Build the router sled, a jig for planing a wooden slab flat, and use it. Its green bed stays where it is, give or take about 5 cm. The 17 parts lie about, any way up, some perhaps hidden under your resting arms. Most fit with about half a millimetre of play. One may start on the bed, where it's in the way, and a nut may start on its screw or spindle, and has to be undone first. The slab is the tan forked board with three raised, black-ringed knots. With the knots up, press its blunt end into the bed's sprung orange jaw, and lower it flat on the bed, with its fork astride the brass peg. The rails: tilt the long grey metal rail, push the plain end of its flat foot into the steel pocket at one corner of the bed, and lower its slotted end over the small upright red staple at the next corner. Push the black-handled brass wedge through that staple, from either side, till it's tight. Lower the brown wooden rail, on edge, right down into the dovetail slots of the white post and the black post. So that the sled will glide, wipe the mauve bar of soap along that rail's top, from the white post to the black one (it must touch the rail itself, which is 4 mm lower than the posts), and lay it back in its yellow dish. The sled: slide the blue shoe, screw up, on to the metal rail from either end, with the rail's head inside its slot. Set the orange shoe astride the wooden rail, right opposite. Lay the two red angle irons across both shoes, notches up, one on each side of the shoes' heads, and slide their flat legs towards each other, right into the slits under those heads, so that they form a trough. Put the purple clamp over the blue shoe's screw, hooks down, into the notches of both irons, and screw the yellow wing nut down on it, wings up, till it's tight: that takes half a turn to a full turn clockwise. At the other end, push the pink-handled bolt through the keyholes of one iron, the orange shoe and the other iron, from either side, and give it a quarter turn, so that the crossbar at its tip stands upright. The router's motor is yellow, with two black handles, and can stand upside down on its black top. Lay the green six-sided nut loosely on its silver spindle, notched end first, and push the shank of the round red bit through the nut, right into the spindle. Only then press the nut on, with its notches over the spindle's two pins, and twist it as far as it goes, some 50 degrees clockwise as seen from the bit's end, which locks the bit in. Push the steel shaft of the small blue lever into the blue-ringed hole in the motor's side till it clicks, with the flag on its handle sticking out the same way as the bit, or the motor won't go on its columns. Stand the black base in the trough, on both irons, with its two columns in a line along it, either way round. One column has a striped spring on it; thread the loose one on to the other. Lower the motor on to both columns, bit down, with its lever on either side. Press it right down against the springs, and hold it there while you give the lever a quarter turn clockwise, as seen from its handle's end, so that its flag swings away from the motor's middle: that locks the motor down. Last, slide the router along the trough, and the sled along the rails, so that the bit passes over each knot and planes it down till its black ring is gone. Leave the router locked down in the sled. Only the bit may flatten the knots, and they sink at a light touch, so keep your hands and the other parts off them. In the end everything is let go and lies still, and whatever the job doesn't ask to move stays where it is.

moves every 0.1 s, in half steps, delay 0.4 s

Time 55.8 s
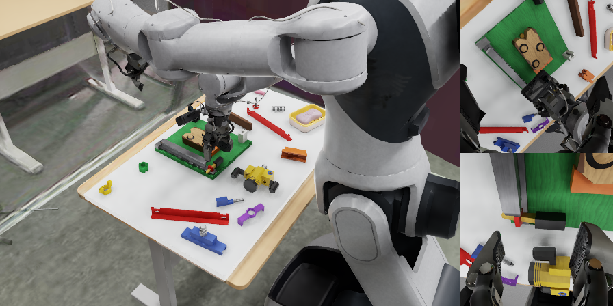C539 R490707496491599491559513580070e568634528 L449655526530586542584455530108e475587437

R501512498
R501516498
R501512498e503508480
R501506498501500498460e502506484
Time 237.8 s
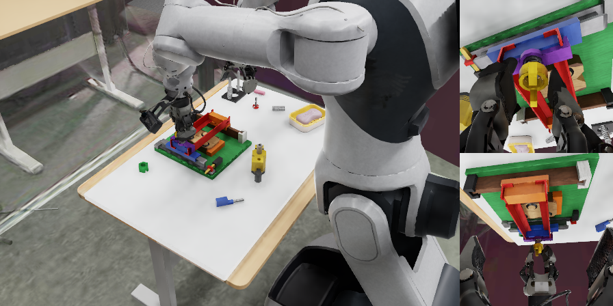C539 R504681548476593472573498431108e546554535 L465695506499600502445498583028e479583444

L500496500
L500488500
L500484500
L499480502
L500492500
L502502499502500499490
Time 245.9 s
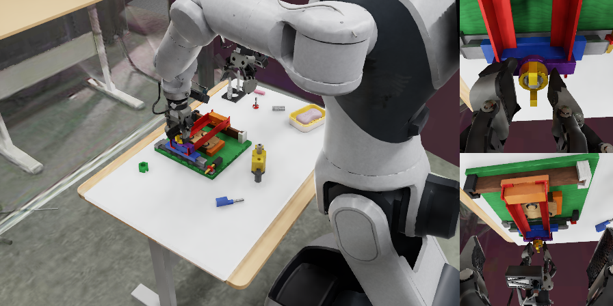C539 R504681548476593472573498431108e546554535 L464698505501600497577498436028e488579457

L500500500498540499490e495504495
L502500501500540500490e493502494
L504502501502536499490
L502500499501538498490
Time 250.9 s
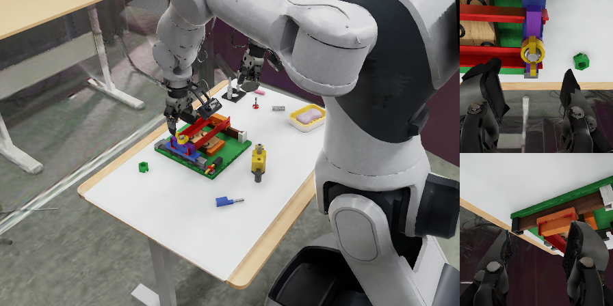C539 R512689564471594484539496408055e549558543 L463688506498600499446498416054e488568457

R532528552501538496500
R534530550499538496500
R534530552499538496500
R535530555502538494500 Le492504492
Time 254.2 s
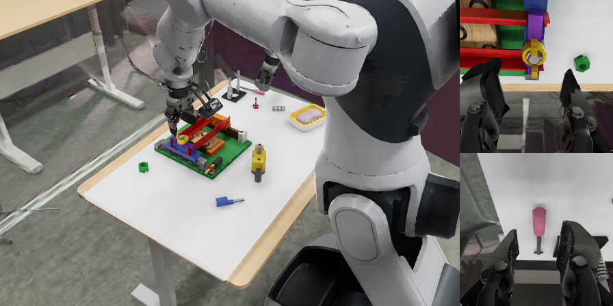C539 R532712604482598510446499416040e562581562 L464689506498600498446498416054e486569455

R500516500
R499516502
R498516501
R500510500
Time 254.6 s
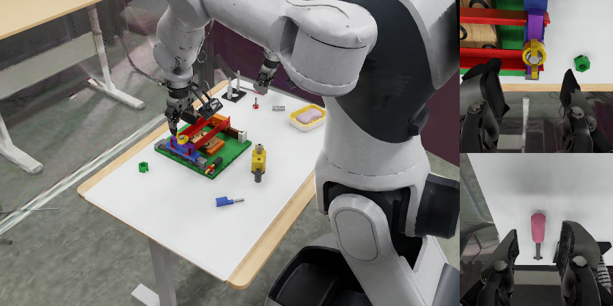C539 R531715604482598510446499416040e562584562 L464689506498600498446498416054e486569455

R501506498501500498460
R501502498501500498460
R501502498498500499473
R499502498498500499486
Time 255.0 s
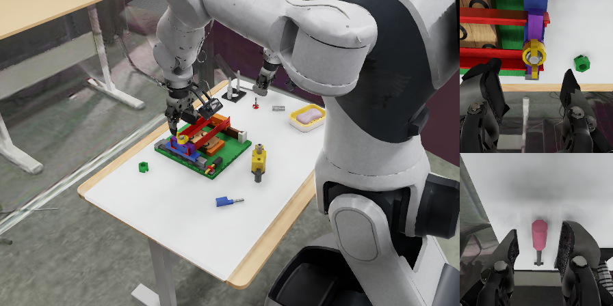C539 R531718605482598510446499416040e562587561 L464689506498600498446498416054e486569455

R501502498500500500486
R501502498500500500486
hold
hold
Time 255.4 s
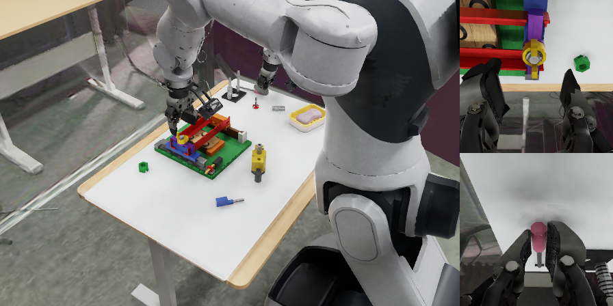C539 R531718605483598510446499416014e562588561 L464689506498600498446498416054e486569455

hold
hold
R501472498 L505498505501484498536
R501444498 L509496513501468496536
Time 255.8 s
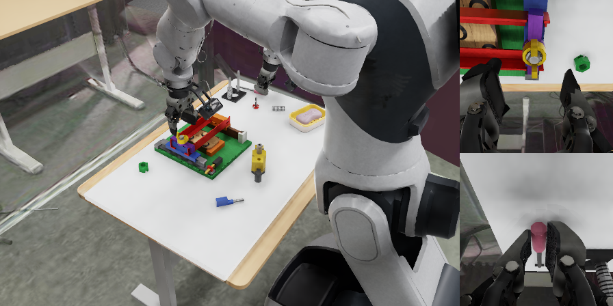C539 R531718605483598510446499416014e562587561 L464689506498600498446498416054e486569455

R496422501 L510496517503468497524
R494420500 L508496517503474497507
R495422497 L507496512501476496500
R495422495 L505496514503476497500
R496422491 L505496514503476497500
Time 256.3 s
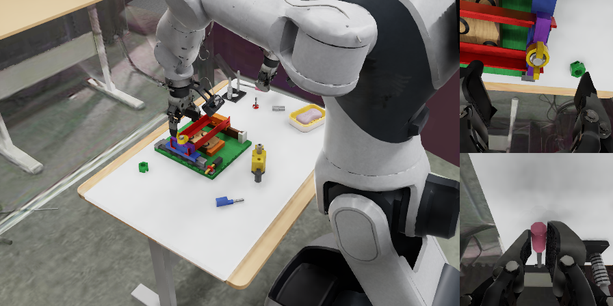C539 R531712603483598509446498416014e562581562 L465688507500600498458498409086e486570455

R497420489e517424492 L507496512501474496500
R497446466501502502490e511436488 L507496514501474498500
R491470442 L507496514502474499500
R493486424 L507496514503476497500
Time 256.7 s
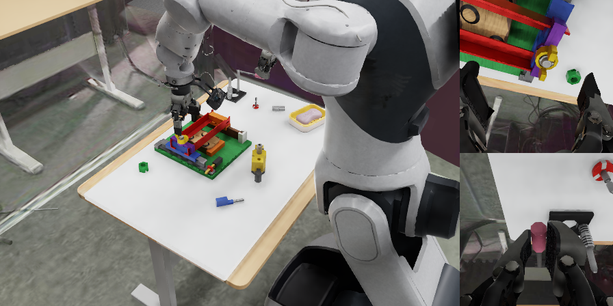C539 R531697602483598509446498416014e562566560 L467688509503600499475500403090e485571454

R491488425502500501490 L507496512501476496500
R491492425 L507498512501474496500
R491496423499500502490 L507498512503474497500
R491500425 L505500512502476499500e510496511
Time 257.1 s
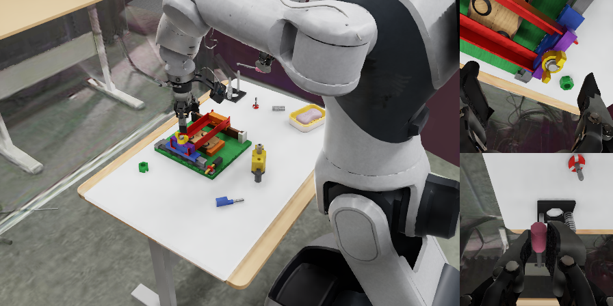C539 R531689594482598510445498417014e562555558 L468687512505600500493501400090e485572453

R493504424 L507504512501476496500e512496516
R493508424500502500490 L501504511500476500500
R493508424e492498490 L499508510500476500500
R492508421e492502492 L508512510501476496500
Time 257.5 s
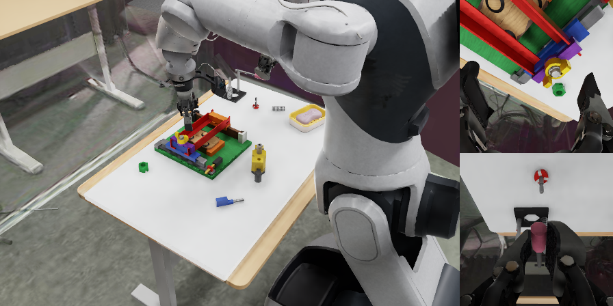C539 R529688579481598511444499417014e560551553 L470687514507600503512502401090e484574453

R492508419499500502490 L507514512501474496500
R496506451 L504508507501484498500
R499506450 L504508507501486498500
R496508443502502501490 L508510510502480499500e508504508
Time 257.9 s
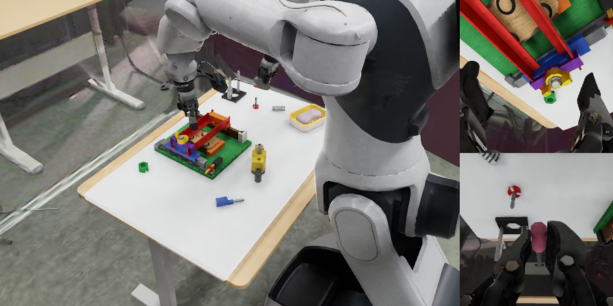C539 R528689565481598512443499418014e557550550 L471688516509600504529502404090e485575454

R494510420 L509514513502476499500e510508509
R496510420 L504514507498476499500
R496510422499500502490 L504514509501476498500
R496510422 L507514512501476496500
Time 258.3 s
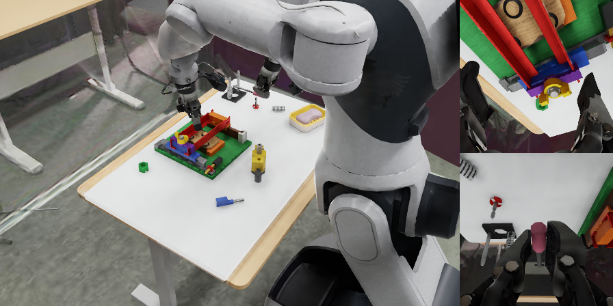C539 R527690554481597513442499419014e555551548 L473690517510599506542502409090e486577455

R499506450 L504508507501486498500
R497508450e489518495 L504508509502484499500
R496512443e486526492 L507510512501478498500
R495514426499500502490 L508514508501478498500
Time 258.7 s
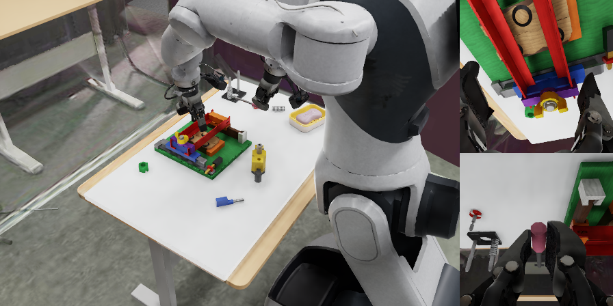C539 R525692539480597513441498419014e551553544 L474693519510599508558501418090e487579456

R498510452 L504508507501486498500
R500520469 L505506505501488498500
R499530481 L502506507501488498500
R499530481 L505506505501488498500
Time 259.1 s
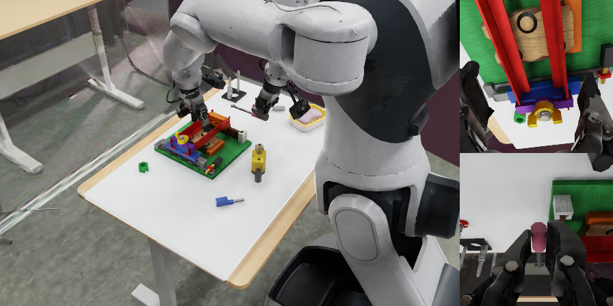C539 R524694528479597513441498420014e548557542 L475695521511599510568500427090e487582456

R500524485 L503504505500490500500
R499520489 L503504505500492500500
R500516492e498524506 L503504503e496512493
R500514492e502522509 L501502504500496500500e496512493
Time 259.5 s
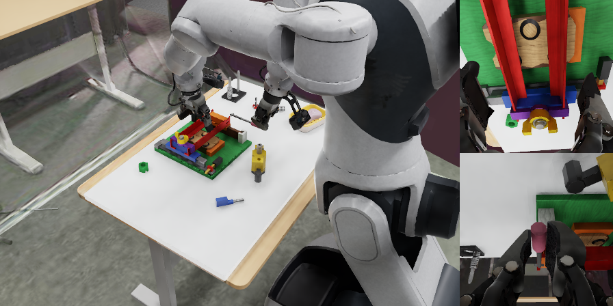C539 R524698522479597513441498419014e546562539 L476696522511599512575499433090e487584456

R500512492 L501502504502492499500
R498512493 L501502504502492499500
R497512495 L502504501
R499508496
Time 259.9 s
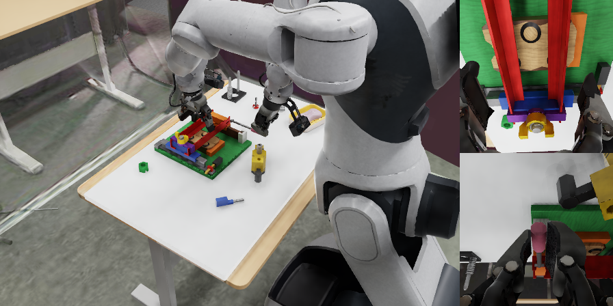C539 R524702519479597513441499419014e544567539 L477697522511599512577499437090e487585455

hold
hold
hold
hold
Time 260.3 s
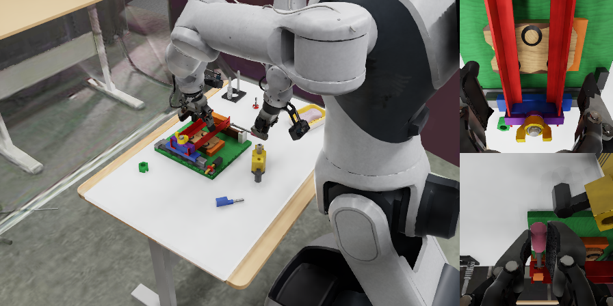C539 R524704518479597513441498419014e544570539 L477698523511599513580499440090e487586454

L499508502
L501516504
L503518503
L502512501
L501510498
L500512500
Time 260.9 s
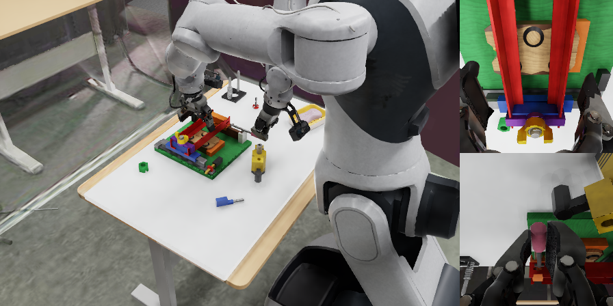C539 R524704518479597513441498419014e544570539 L477699523511599513580499440090e487587455

L500516500
L500516500
L500510500498498499494
L500504500498498499494
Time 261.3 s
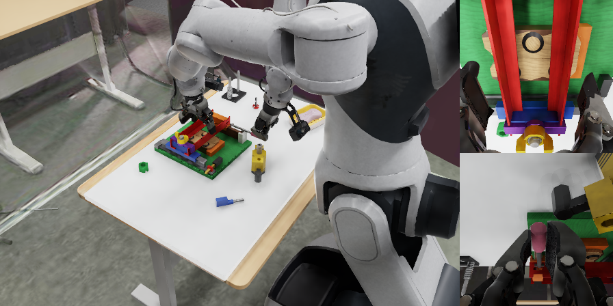C539 R524704518479597513441498419014e544570539 L477701524511598513580499440090e489590456

L500500500500500500488
L500500500500500500488
L500500500500500500488
L498500499500500500488
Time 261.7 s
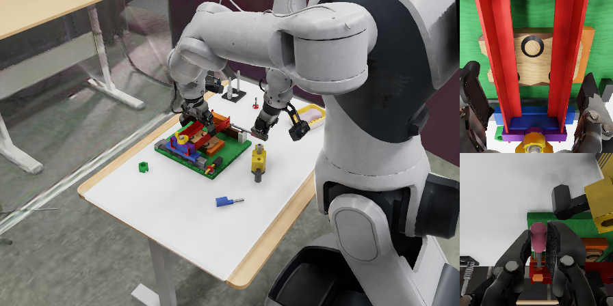C539 R524704518479597513441498419014e544570539 L478703524511599513580499441087e490592456

L500500500500500500488
L500500500500500500494
L500500500500502500494
L500500500500502500494
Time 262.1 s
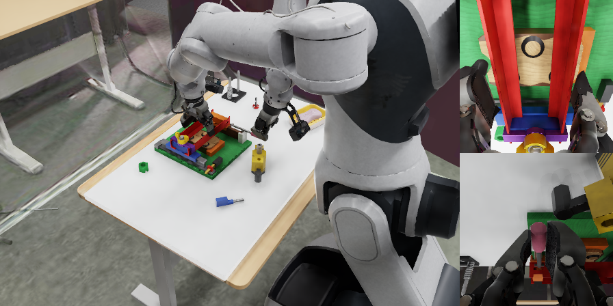C539 R524704518479597513441498419014e544570539 L478703524511599513581499441076e491592456

L500500500500500500504
hold
hold
R495500505500502500490
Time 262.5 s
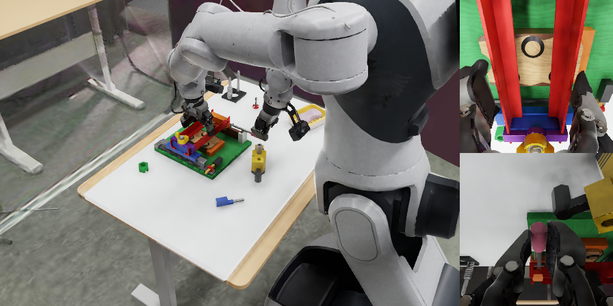C539 R524704518479597513441498419014e544570539 L478703524511599513580499440076e491592456

R490500508
R489502510502502501490
R492500508
R497500503
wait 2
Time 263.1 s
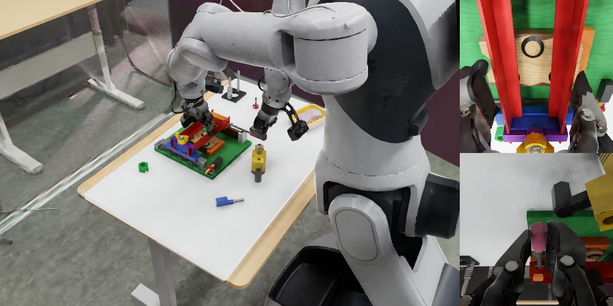C539 R523705519479597514440499420014e544570539 L478703524511599513580499441076e491592456

hold
R499502502
R497502503
R499502504
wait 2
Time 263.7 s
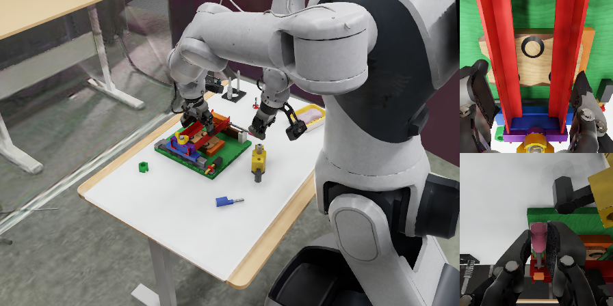C539 R522705519479597514440499420014e544570539 L478703524511599513580499441076e491592456

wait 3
R497500503
R495500505
R492500506
R492500508
R489498510
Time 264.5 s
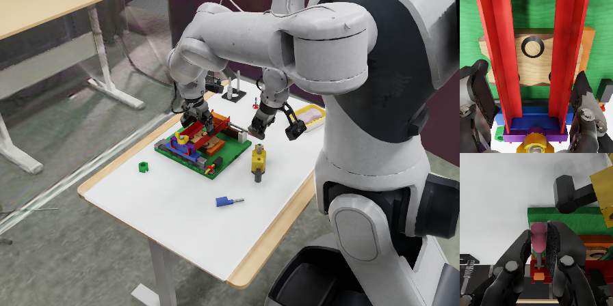C539 R522705520479597514440499420014e544570539 L478703524511599513580499441076e491592456

R500500500
R500500500
hold
hold
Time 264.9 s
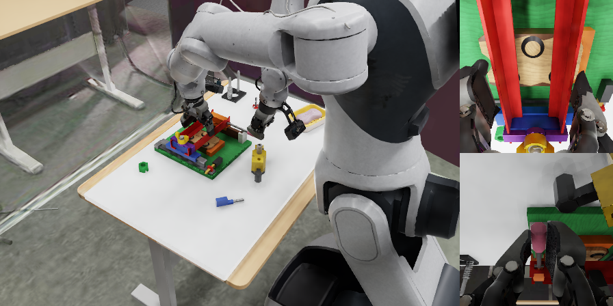C539 R521705520479597514440499420014e544570539 L478703524511599513580499441076e491592456

hold
R503500497
R508500492
R513500489
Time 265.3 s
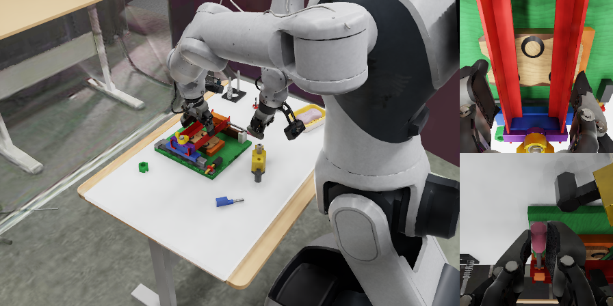C539 R521705521479597515440499420014e544570539 L478703524511599513580499441076e491592456

R509500490
R499498496498500499490
R494496500496500499490
R494496500
R493498502
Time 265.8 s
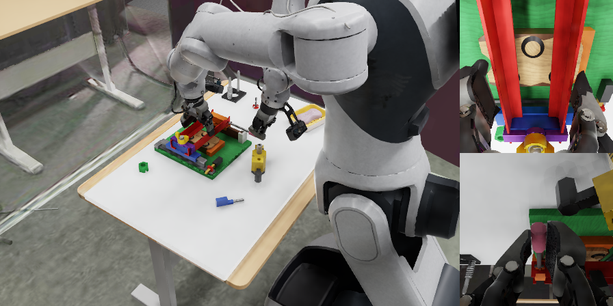C539 R523705520479597515440499420014e544571539 L478703524511599513580499441076e491592456

hold
hold
hold
hold
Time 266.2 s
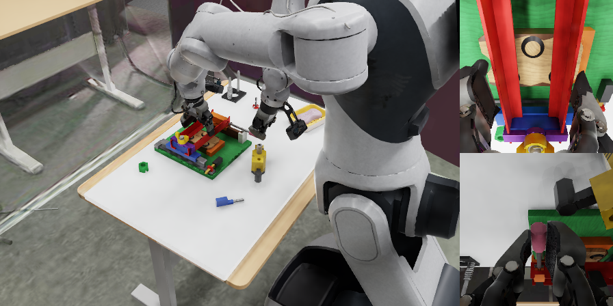C539 R522705520480597513440499420014e544570539 L478703524511599513580499441076e491592456

R496498501
R493500504
R490498506
R492498508
R491498510
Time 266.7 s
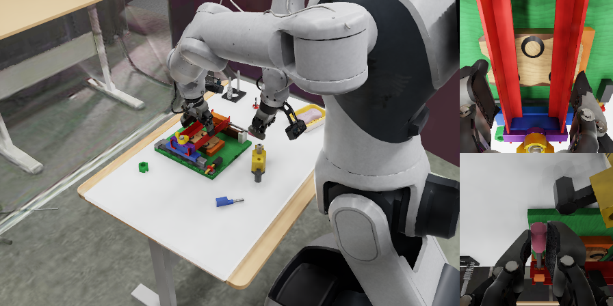C539 R522705520480597513440498420014e544570539 L478703524511599513580499441076e491592456

R500500500
R500500500
hold
hold
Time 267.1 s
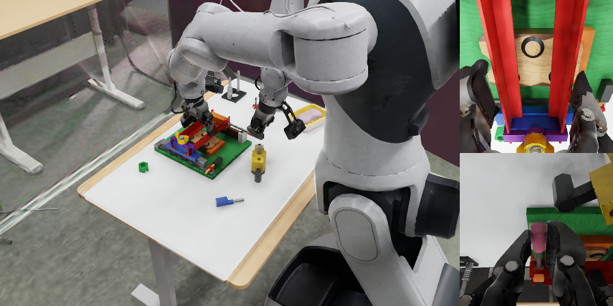C539 R521705520480597513440498420014e544570540 L478703524511599513580499441076e491592456

hold
R505500495
R510500492
R513500489
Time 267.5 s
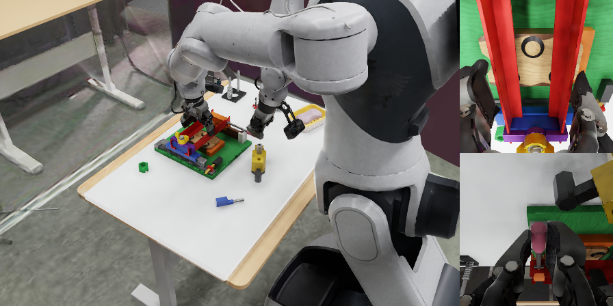C539 R521705520480597513440498420014e544570540 L478703524511599513580499441076e491592456

R508500492
R501500498499498498490
R497498503
R494496507
R498498506
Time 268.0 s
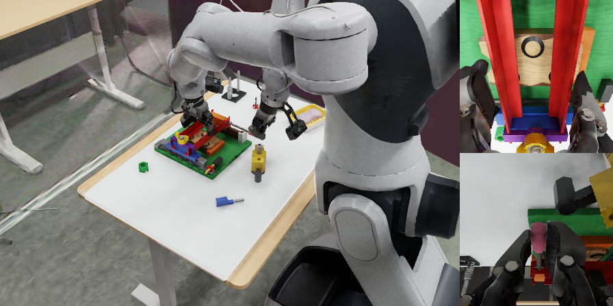C539 R522705519480597513440498420014e544570539 L478703524511599513580499441076e491592456

R501500504
R501500504
R501500504
R501500504
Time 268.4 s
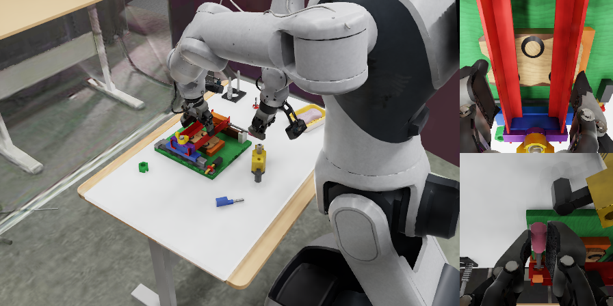C539 R522705519480597512440498420014e544570539 L478703524511599513580499441076e491592456

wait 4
R499500502
R497498503
R497498503
hold
hold
hold
R498500501
R495500505
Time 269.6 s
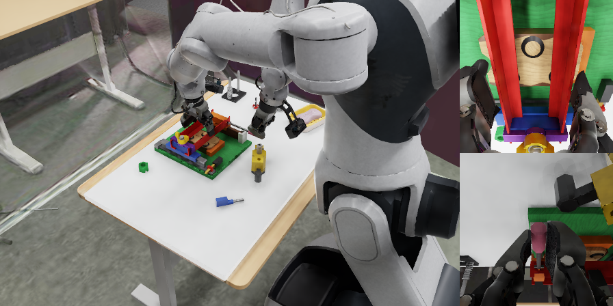C539 R522704520480597513441499420014e544569540 L478703524511599513580499441076e491592456

R492500506
R492500506
R493500504
R493500504
R493500504
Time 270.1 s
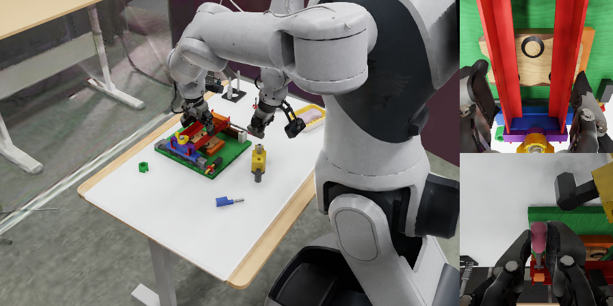C539 R521704521481597513441499420014e544569540 L478703524511599513580499441076e491592456

R492500506
R492500506
R492500506
R500500500
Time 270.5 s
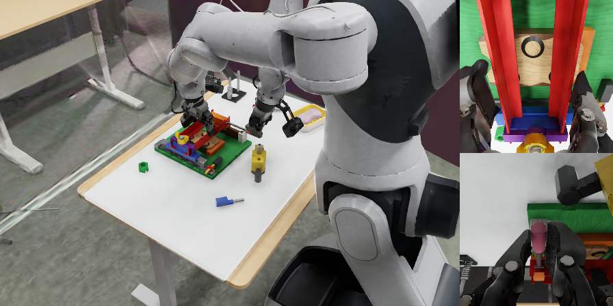C539 R520704521481597513440499420014e544569540 L478703524511599513580499441076e491592456

R500500500
hold
hold
hold
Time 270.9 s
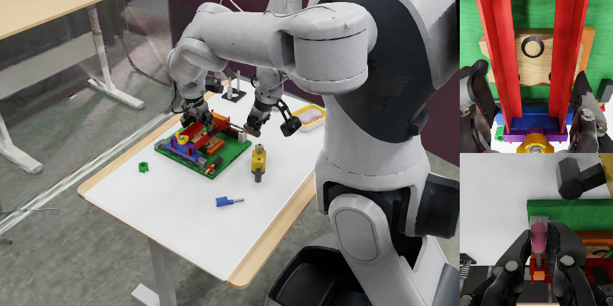C539 R519704522480597513441499420014e544569540 L478703524511599513580499441076e491592456

hold
R505500495
R513500491
R516500488
R518502486
R516502486
R514502487
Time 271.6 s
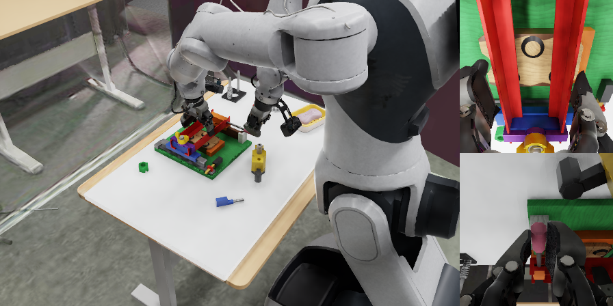C539 R519704522480597513441499420014e544569540 L478703524511599513580499441076e491592456

R514502487
R516502488
R504504493
R493506496502500501490
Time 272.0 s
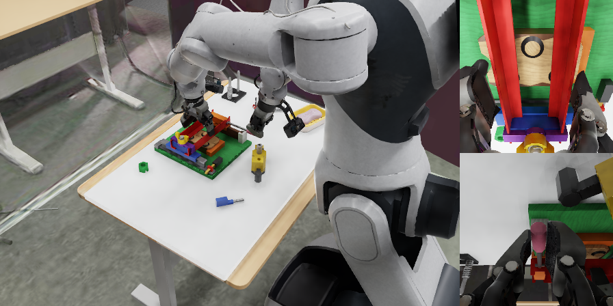C539 R521704521480597513440499420014e544569540 L478703524511599513580499440076e491592456

R490506497
R495502495e502510507
R497500497e506506510
R497500497
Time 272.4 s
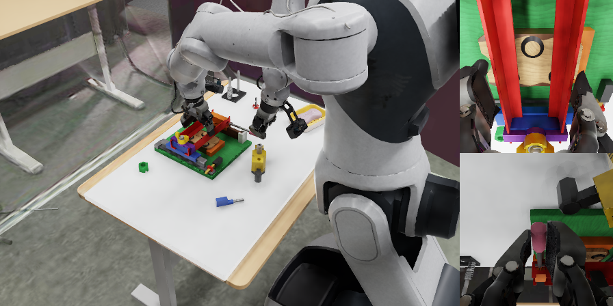C539 R523705520481597513440499420014e544570540 L478703524511599513580499440076e491592456

hold
R497500497
R497500497
hold
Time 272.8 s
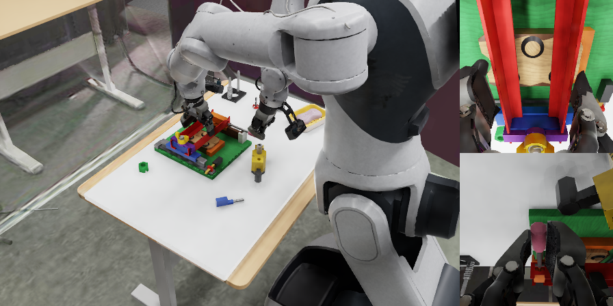C539 R522705520481597514440500420014e544571540 L478703524511599513580499441076e491592456

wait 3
R498498501499502502490
R496496501501502504490
R498496501
hold
hold
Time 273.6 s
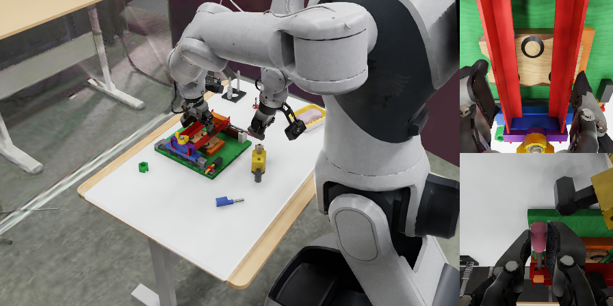C539 R522705520480597514440500420014e544571540 L478703524511599513580499441076e491592456

hold
hold
hold
R500500500
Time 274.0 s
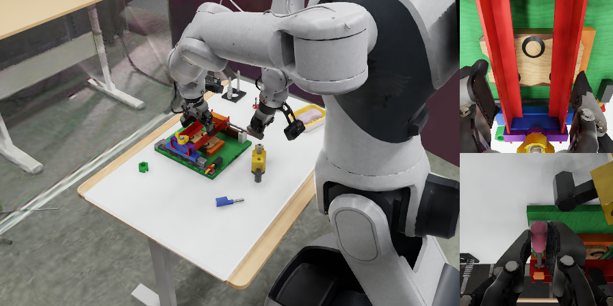C539 R521705520479597515440499420014e545571541 L478703524511599513580499441076e491592456

R499502502
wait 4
R497502503
R494502507
R492500506
R500500500
R500500500
hold
